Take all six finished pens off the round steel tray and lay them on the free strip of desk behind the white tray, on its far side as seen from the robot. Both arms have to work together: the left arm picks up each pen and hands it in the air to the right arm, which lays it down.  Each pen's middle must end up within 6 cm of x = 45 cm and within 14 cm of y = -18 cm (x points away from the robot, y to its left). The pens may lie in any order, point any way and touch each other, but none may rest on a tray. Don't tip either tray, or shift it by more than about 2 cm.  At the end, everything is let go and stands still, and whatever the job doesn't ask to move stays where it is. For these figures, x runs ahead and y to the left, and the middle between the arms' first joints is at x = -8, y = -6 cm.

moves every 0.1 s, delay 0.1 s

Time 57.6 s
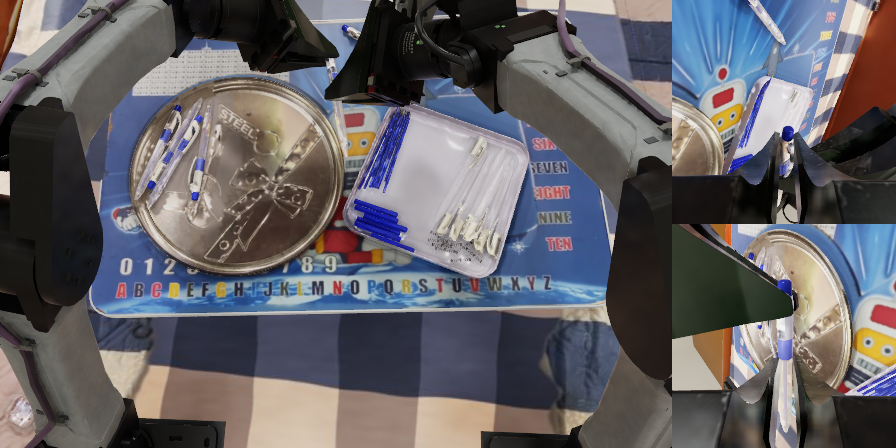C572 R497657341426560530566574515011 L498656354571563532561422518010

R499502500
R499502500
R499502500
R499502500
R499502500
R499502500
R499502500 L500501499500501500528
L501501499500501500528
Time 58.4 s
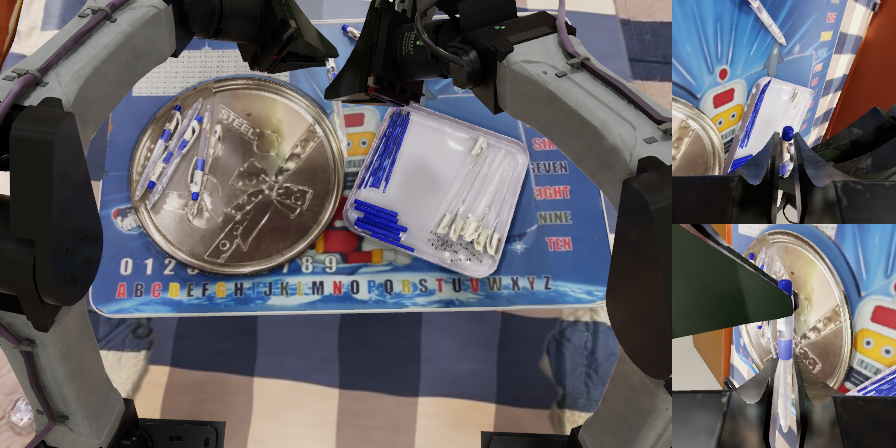C572 R497657341426560530566574515011 L498656354571563532561422518014

L500501499500501500522
R503500500 L498502501
R505498501 L497502502
R504498501 L496502502
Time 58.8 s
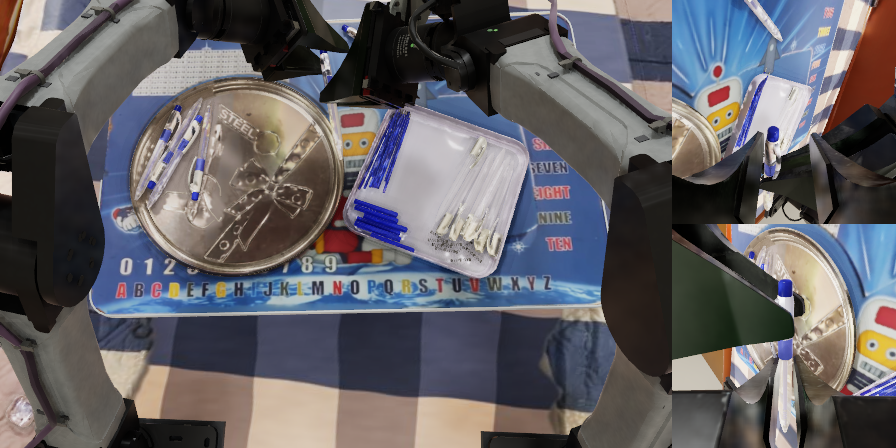C572 R495658341425560529565574515011 L499656353572562531560422517037

R505498501 L496502502
R512500509502498496500 L483496497501499503500
R519502516504495493500 L471490491503499506500
R521502519505493491500 L465487488504499507500
R527501520507489488500 L460486486508499512500
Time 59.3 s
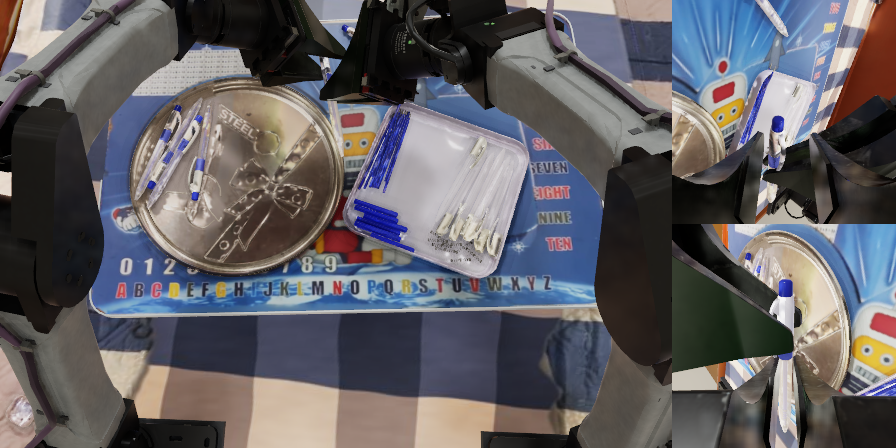C572 R496659344426561528567572520011 L497658350571564529562424518037

R531502519509486484500 L458487488513499517500
R533503519510484482500 L460496487515499521500
R535507516510483480500 L460504488515499524500
R537510513509482478500 L458509490515499526500
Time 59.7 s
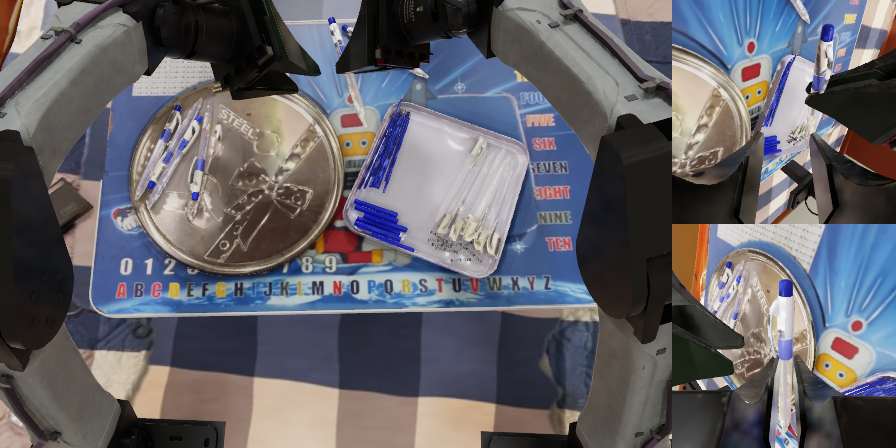C572 R501659353430566526570560538011 L489657344563570534572431510037

R539511513509482477500 L456509493515500527500
R541511513509482476500 L455506494516500528500
R542511512508483476500 L455504494516501528500
R542512511508483476500 L454502493516501528500
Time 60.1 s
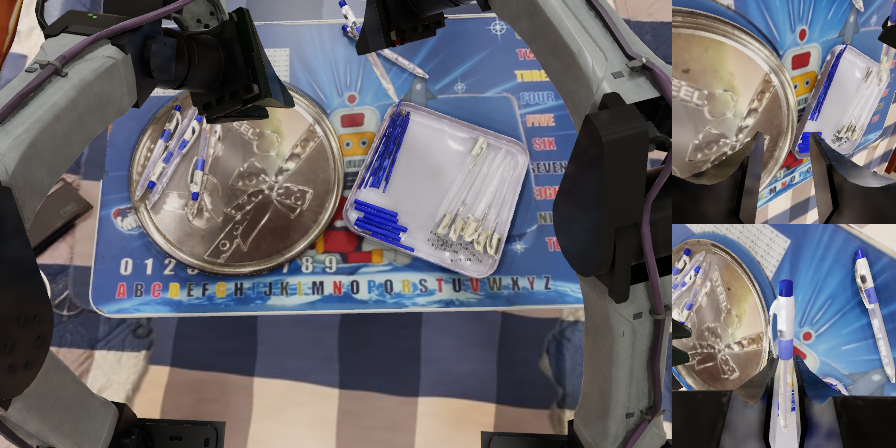C572 R507661361438574525571541557011 L480663338547579538585448503037

R543513511508482476500 L453501494515501528500
R541517509508482476500 L452500494515501529500
R540520509507482476500 L451500495515502529500
R536524507507483476500 L451504492511502529500
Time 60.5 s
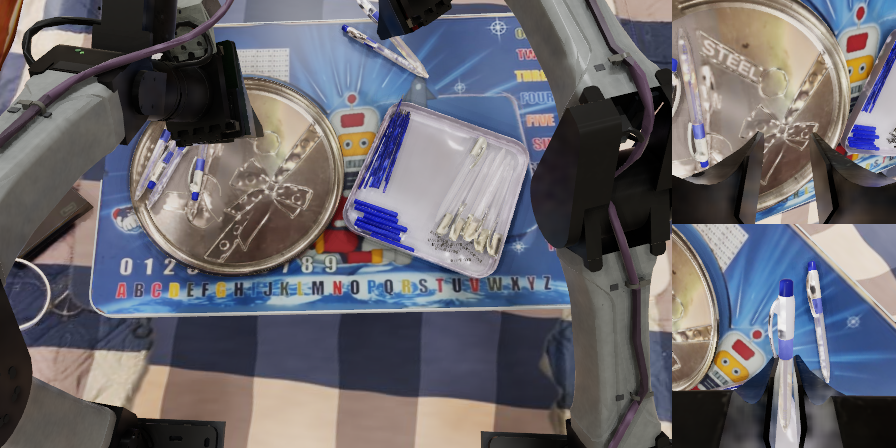C572 R514665368447581525565520573011 L470667332530585542595468497037

R531525506507483477500 L453506492508502527500
R527520500504487481500 L461503496507501522500
R520519499502491486500 L468502498504500518500
R516517500501495490500 L474500500503499514500
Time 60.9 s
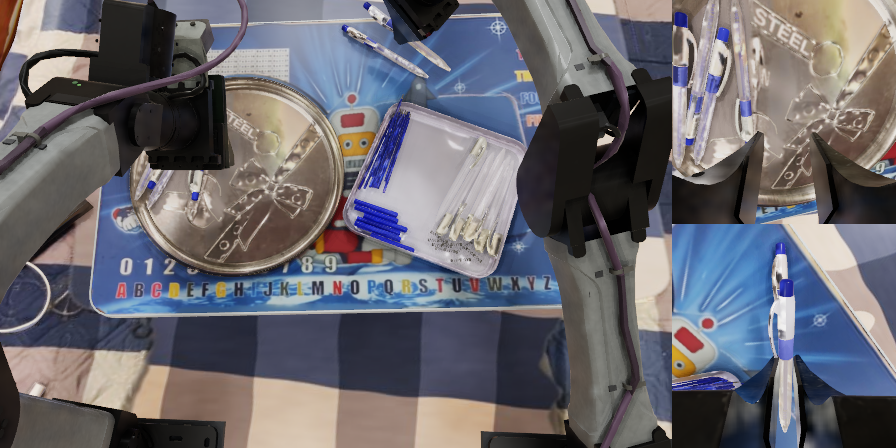C572 R519673371456586525557505582011 L462672326517589541599485493037

R513518500500497493500 L477499501502499512500
R510521500499498494500 L479501498501499511500
R509522499499499494500 L480503497500498510500
R509519500499499495500 L481504496499498510500
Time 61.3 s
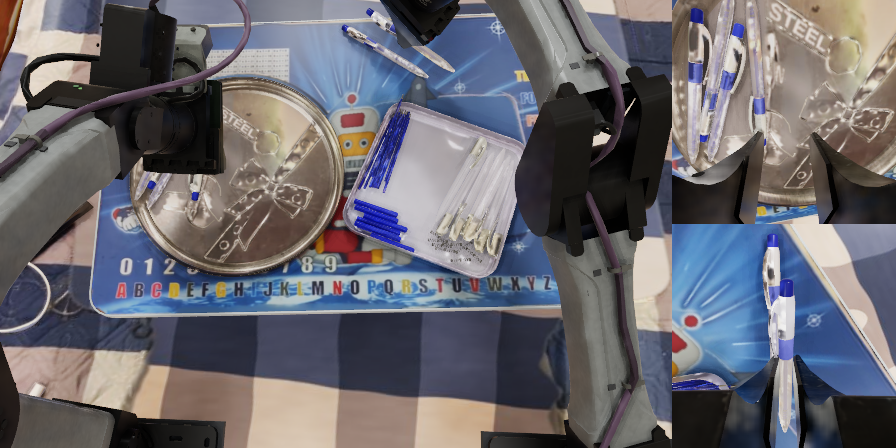C572 R520677372458587525556503583011 L460673326513590541599490492037

R508516499500499495500 L482503496499498509500
R507513501500498495500 L482504496498498509500
R507513500500498495500 L483505494497499509500
R506511500500498496500 L482507493497499509500
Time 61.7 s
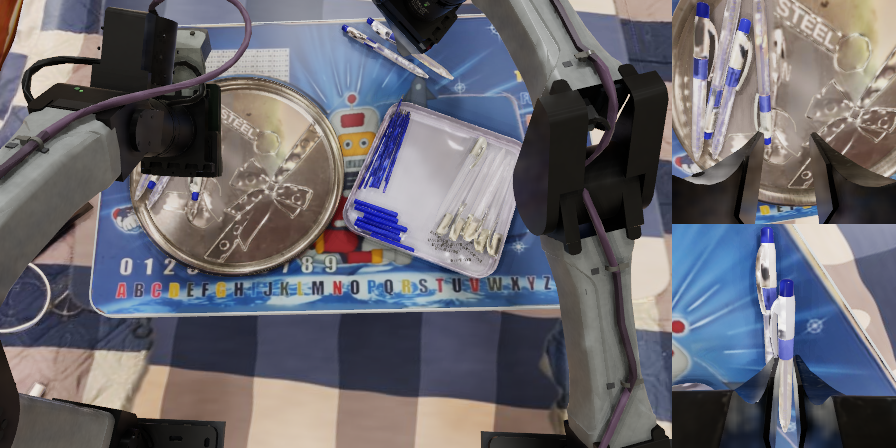C572 R520681372459588525556503583011 L459673326511590541599491493037

R506507501501499496500 L483506493497499509500
R507506499500499496500 L484506494497499508500
R507506497499499496500 L485505495498498508500
R507504497499499496500 L485504496498498507500
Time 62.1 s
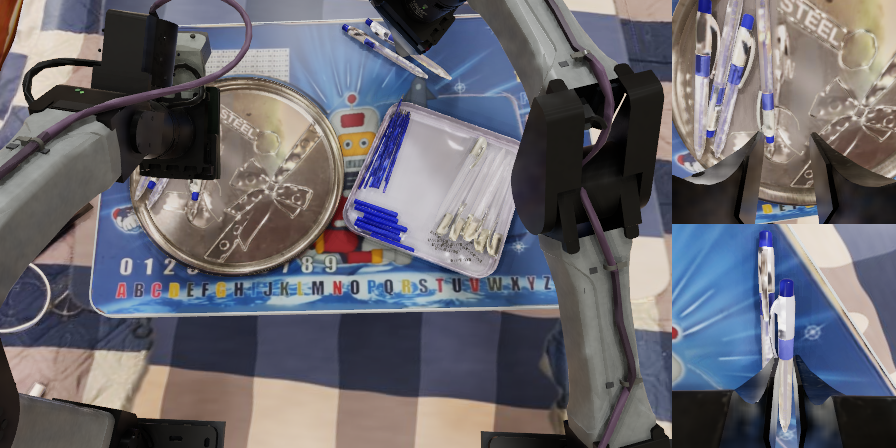C572 R519682373459587526556502583011 L458673325510591541599492492037

R508504497499499496500 L485504496498498507500
R508504496499499496500 L486503497498499507500
R507504496499499496500 L486504496498499507500
R508504496499499495500 L486503497498499507500
R508502497499499496500 L486503497498498507500
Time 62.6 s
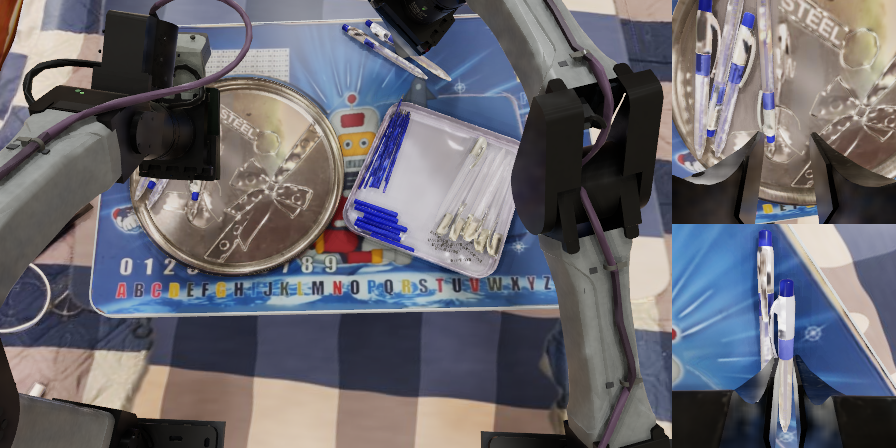C572 R520683373459587526556502583011 L458674325510591540599493493037

R508502497499499496500 L486503497498498507500
R508502497499499496500 L486503496498499507500
R508502497499499496500 L486503497498498507500
R507502497499499496500 L486503496498498507500
R507501497499499496500 L486504496498498507500
R506501496498499497500 L486503496498498507500
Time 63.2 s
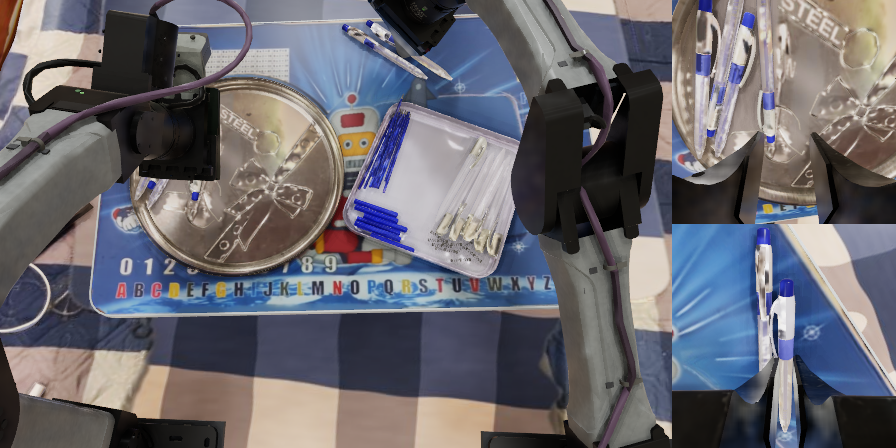C572 R520683373460588526555501583011 L458674325510591540599493493037

R505501496498500497500 L486503496498498507500
R505501496498500498500 L486503496498499507500
R505500496 L486503497498498507500
R504500496 L486503497498498507500
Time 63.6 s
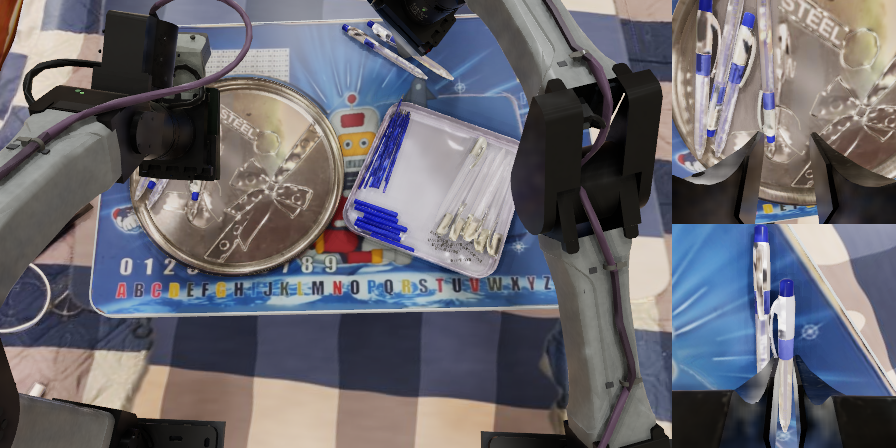C572 R520683373460588526555500583011 L458674325510591540599493492037

R504500496 L486503497498499507500
R504500496 L486503497498499507500
R504500496 L486503496498498507500
R504500496 L486503497498498507500
R504500496 L486503496498498507500
R504500496 L486503497498498507500
R503497497499500499514 L484504496497498508500
R503494498500500499510 L483505495497497508500
R502492499500500499507 L482505494496497509500
R502489499501500500500 L481504494496496509500
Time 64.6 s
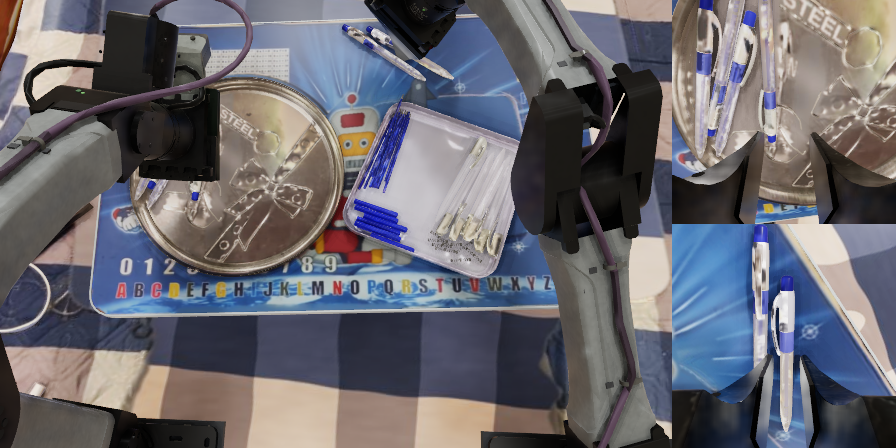C572 R520683373460588526555500583022 L457674325509591540600494493037

R501486500 L480505493496496509500
R501484501503500500500 L480504493496496509500
R500481502503500501500 L479504494496495510500
R500478503504500501500 L479504493496495510500
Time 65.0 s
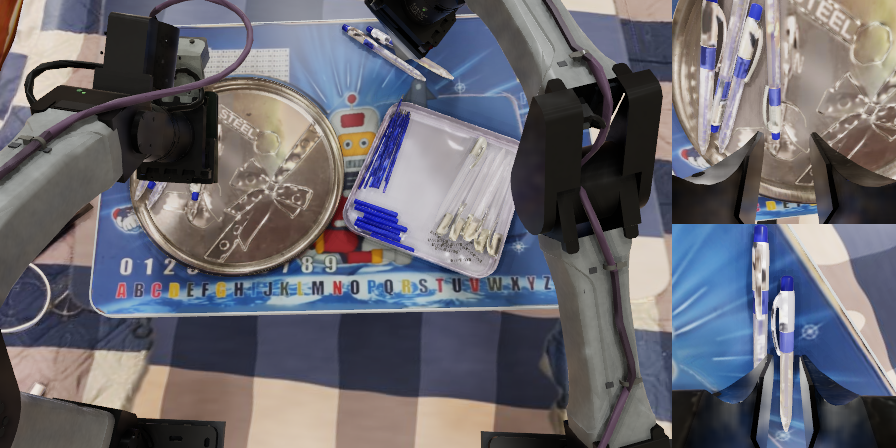C572 R520683373460588526555500583022 L456675324506592538600496494037

R499477503504500501500 L479504494496495509500
R499474504505500501500 L481505494496496508500
R499471504506500502500 L482508494495496508500
R499470505506500502500 L484509494495496508500
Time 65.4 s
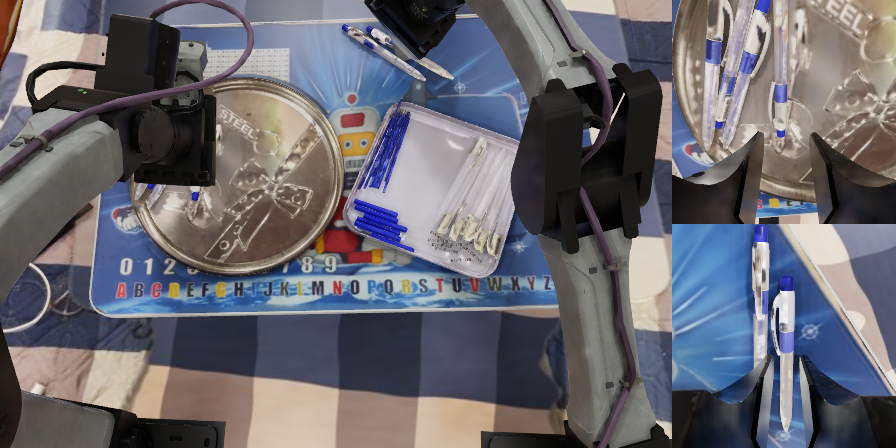C572 R520683373460588526555500583022 L455676323504593536600498495037

R499468505506500502500 L486509495495497506500
R499465505507500502500 L489506497497497504500
R499463506507500502500 L492506498497498503500
R499461506508500502500 L493505499498498502500
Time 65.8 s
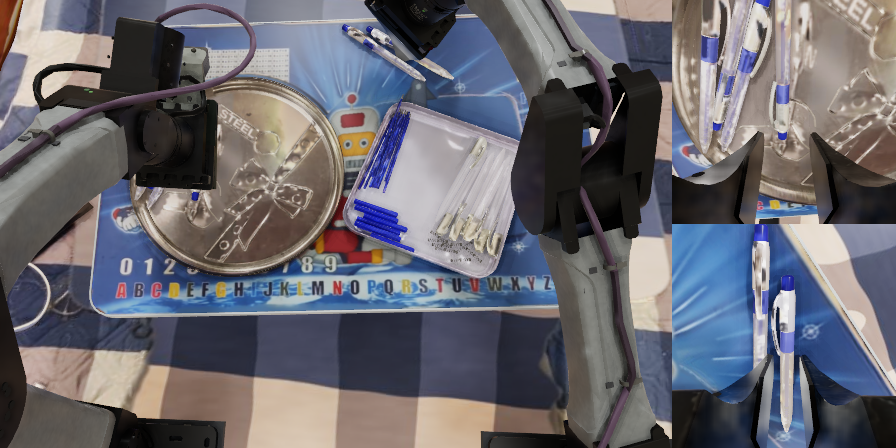C572 R520683373460588526555500583022 L455678322503594534600498495037

R499459506508500502500 L492507499497498502500
R499456506509500502500 L492508498497498502500
R499456506509500502500 L491508498497498503500
R499458506508500502500 L491509498497498503500
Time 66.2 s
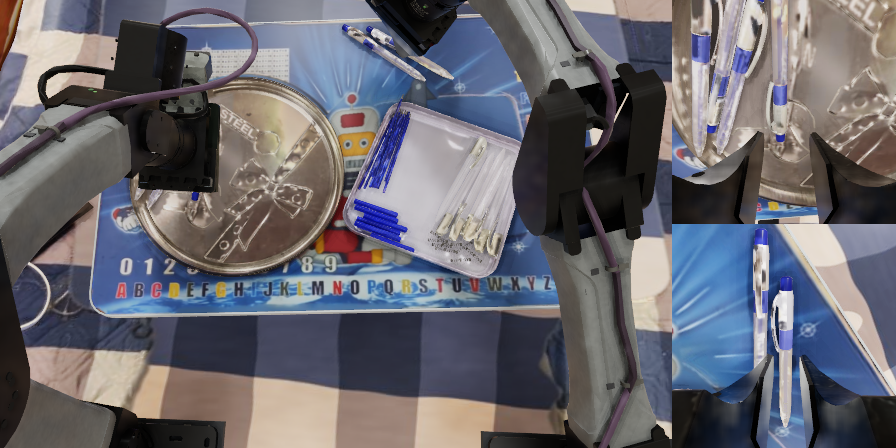C572 R520680374460587528555499583022 L456680321504595531600497494037

R499460506508500502500 L490509498497498504500
R499461505508500502500 L490509498497498504500
R499462505507500502500 L490509498496498504500
R499462505507500502500 L490509498496498504500
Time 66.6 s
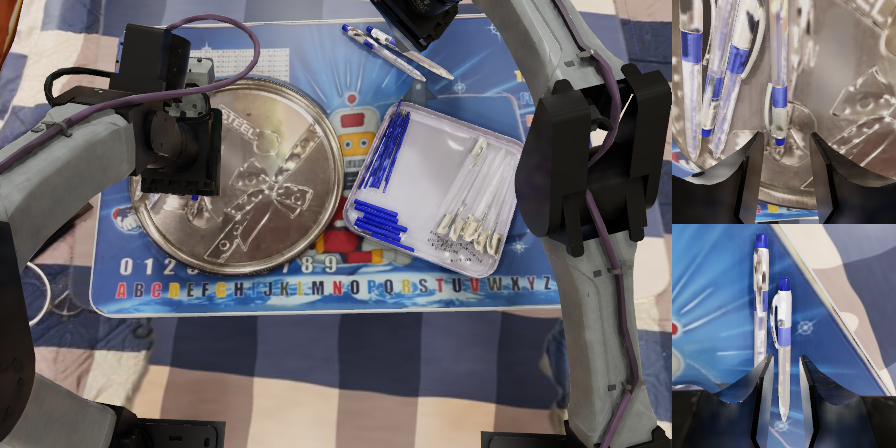C572 R520679374460587529555498583022 L456682320504596528600497494037

R499464505507500502500 L490508498497498504500
R499464505507500502500 L490508498497498504500
R500500500500500500500 L500500500500500500500
hold
L499499500
R500498500
R499483502503500501540 L499501500500500500463
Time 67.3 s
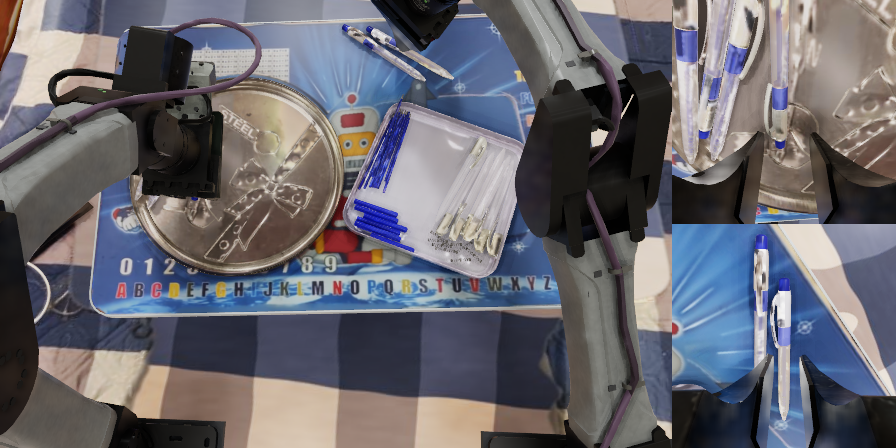C572 R520679374460587529555498583022 L455683320504596527600497494037

R498468503506501502540 L499502500500500500463
R498453505508501504537 L498504500500500501481
R498453505508501504513 L496504500500499502491
R495441500507506509508 L495504500500499502491
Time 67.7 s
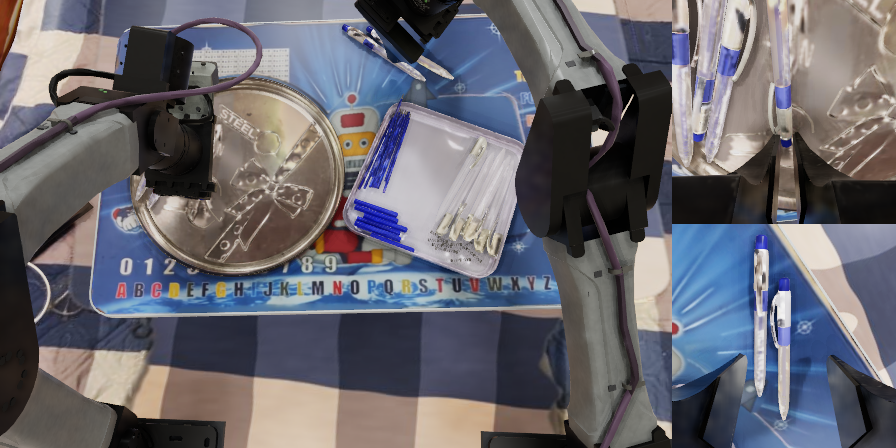C572 R520677374459586530555498583072 L457683320506596527600495494010

R493432496505510514500 L495504500500499502491
R491436491501514518500 L494504499
R488443490498516522500 L494504499
R487455488494517523500 L494489499
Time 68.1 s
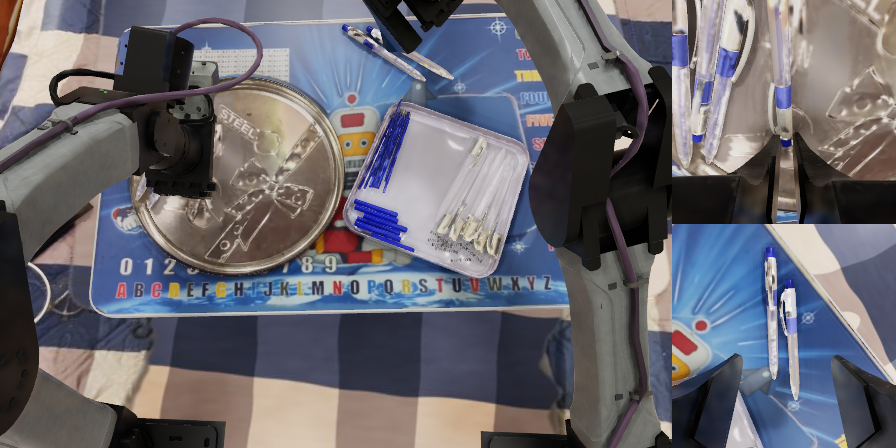C572 R518666372455583534564504577073 L457683320506596528600495493010

R486463486492517523500 L494474499
R490467492495513518500 L494474499
R492463493495512518500 L497460503501497496491
R493458494496513519500 L499451504502494490491
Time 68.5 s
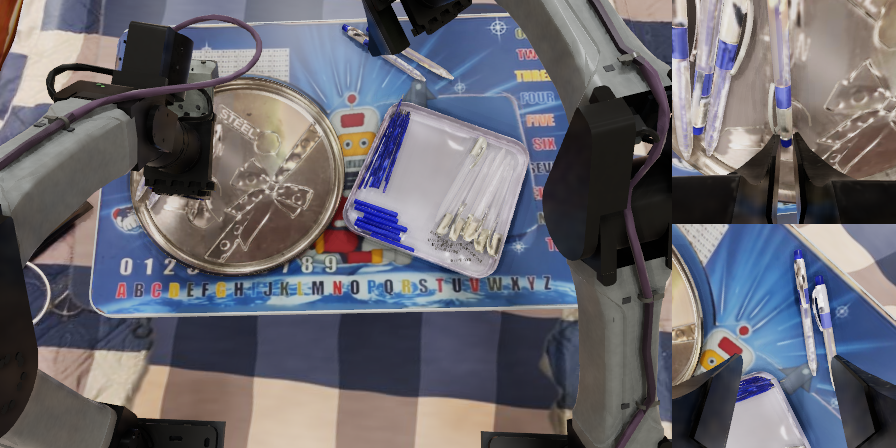C572 R514665367449580531572521566073 L458680320508596526600494493010

R495459494497511518500 L499454504502494490491
R495457492496512518500 L505455506502492487491
R493456492495513520500 L513458506501491485491
R494459493496510517500 L512466505500492487491
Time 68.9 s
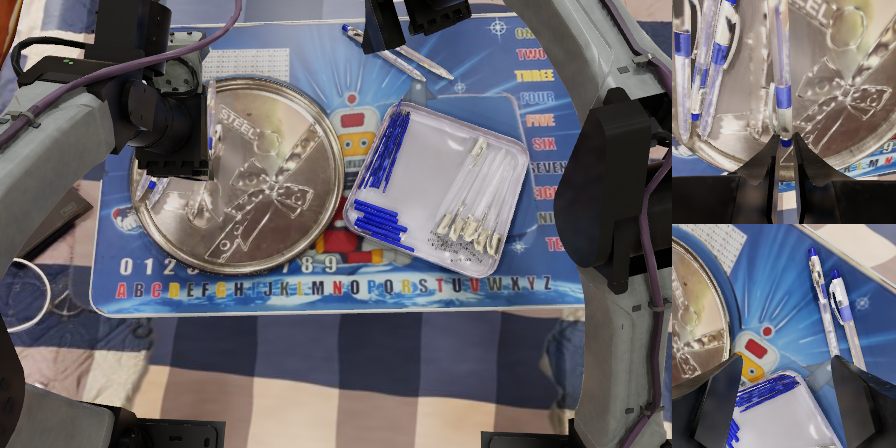C572 R513662363443577530576535554073 L462670322520594528598480497010

R494459491495511518500 L519470509501491486491
R494457491494511519500 L525473513502491484491
R495460491495510517500 L522476512502492486491
R495457492495510517500 L527478517503492485491
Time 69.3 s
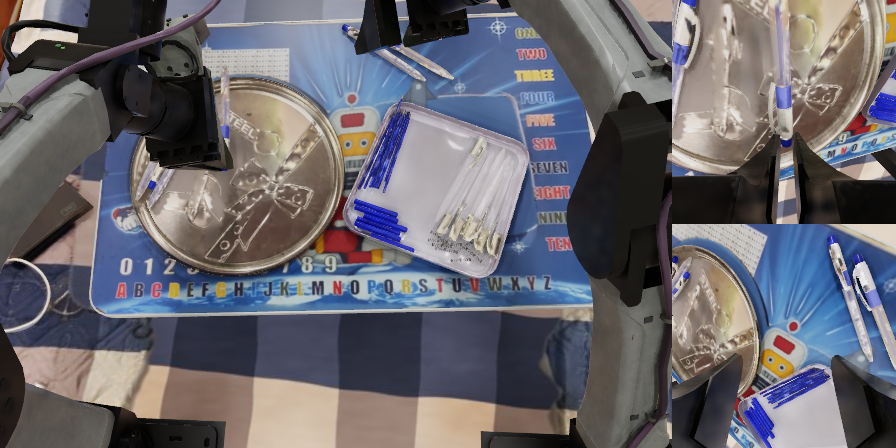C572 R511659359438573528577549541073 L469665323532590528594465504010

R494456490494511518500 L534480522505491483491
R496459491495509516500 L529482523506492485491
R494459491493510517500 L532483526506492484491
R492459491492511518500 L534486527505491482491
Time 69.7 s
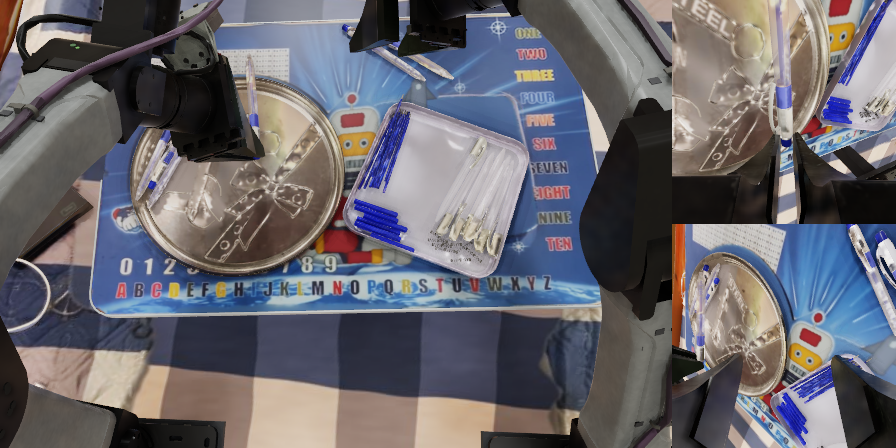C572 R509656357434570527575560528073 L479661327544584532587451509010

R493462492494509516500 L529489524504492485491
R484473498496507514500 L529491523503492485491
R476481505500505512500 L526492522503492486491
R471487507501503510500 L524493521503493487491
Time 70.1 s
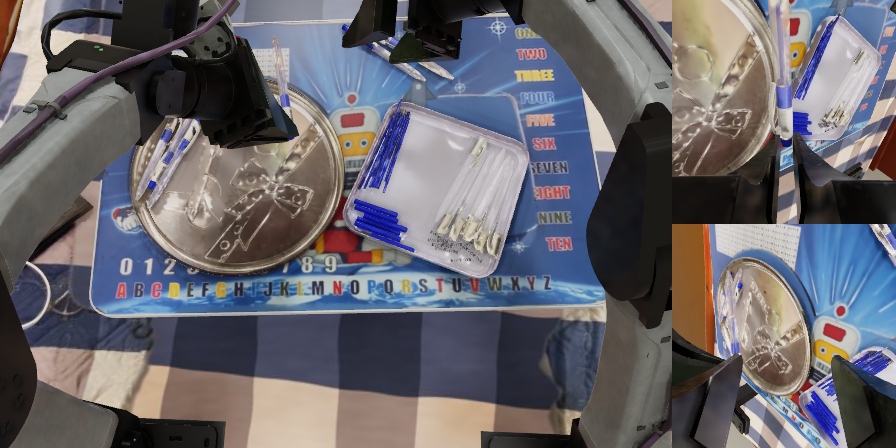C572 R507654356431566528571568515073 L489659332554576537578438513010

R472492505501502509500 L520495518503494489491
R479493503501500507500 L517494517503494490491
R489496503500500506500 L515495517503494491491
R497498503499501504500 L514495516503494491491
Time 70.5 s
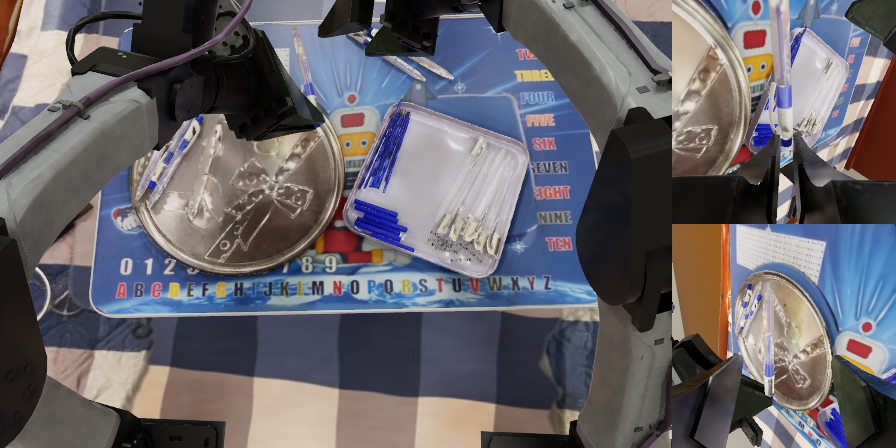C572 R500652356428563530568571516073 L495658334560570539570430516010

R498497502499500504500 L511497515503495493491
R498496502500500504500 L509497514503495494491
R499496502500500504500 L508497514503496495491
R499496502500500504500 L507497513503496495491
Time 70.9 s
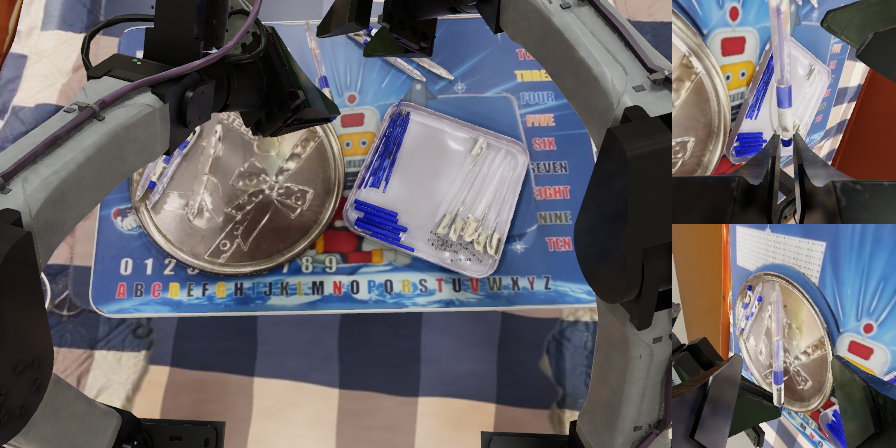C572 R500653357428563530568572515073 L499657336564565541565426517010

R499496501500500504500 L507497513503496495491
R499496501500499503500 L505498512503496496491
R499496501500499503500 L503498511503497497491
R499496501500499503500 L500499510503498499491
